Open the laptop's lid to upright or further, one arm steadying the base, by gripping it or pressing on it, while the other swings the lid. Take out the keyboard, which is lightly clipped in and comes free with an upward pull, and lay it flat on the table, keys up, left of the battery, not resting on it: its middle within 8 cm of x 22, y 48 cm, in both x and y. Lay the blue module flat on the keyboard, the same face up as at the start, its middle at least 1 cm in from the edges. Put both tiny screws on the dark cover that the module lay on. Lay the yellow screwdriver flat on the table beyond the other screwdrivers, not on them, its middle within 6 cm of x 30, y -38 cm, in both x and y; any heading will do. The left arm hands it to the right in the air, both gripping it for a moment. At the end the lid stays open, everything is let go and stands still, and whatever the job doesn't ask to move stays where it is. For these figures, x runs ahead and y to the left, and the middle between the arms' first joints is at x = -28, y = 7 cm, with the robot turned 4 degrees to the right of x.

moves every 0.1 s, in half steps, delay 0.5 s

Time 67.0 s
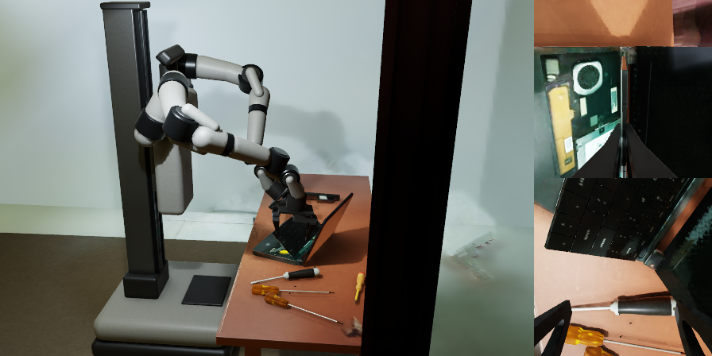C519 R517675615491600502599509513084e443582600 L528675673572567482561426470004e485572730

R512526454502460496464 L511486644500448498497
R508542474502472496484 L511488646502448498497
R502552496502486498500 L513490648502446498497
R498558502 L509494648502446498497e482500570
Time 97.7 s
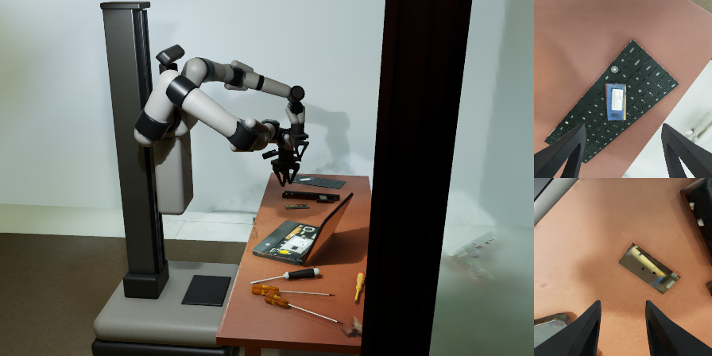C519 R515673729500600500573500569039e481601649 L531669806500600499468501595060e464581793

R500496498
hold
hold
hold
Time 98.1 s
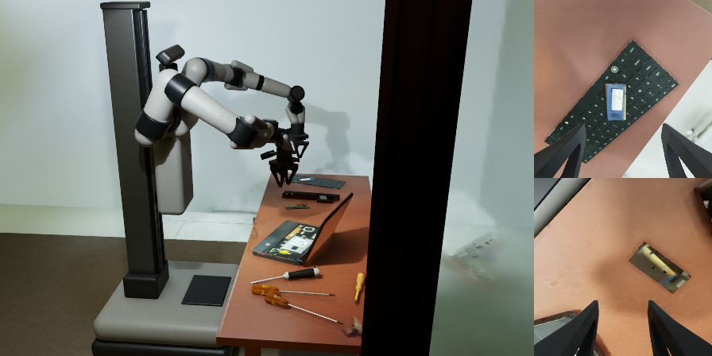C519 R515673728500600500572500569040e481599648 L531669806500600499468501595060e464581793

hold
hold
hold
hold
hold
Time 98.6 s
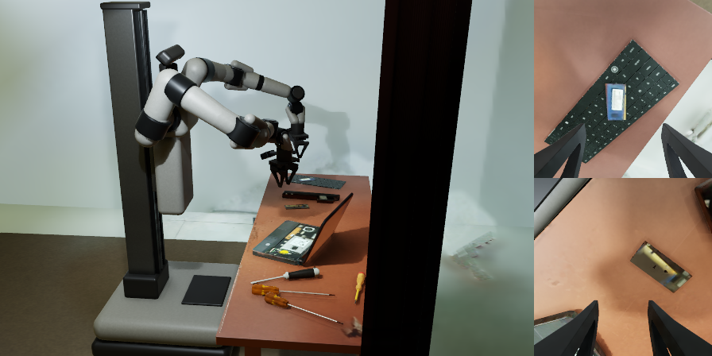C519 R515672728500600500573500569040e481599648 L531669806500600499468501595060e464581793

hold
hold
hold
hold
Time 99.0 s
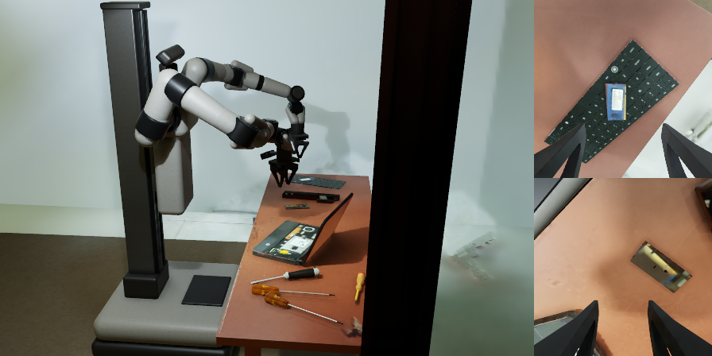C519 R515672728500600500573500569040e481599648 L531669806500600499468501595060e464581793

hold
hold
hold
hold
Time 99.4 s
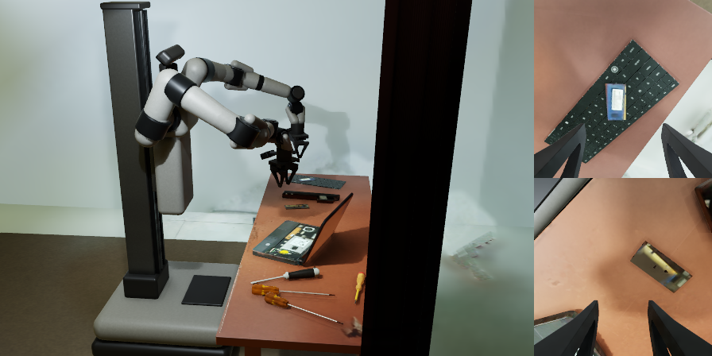C519 R515672728500600500573500569040e481599648 L531669806500600499468501595060e464581793

done
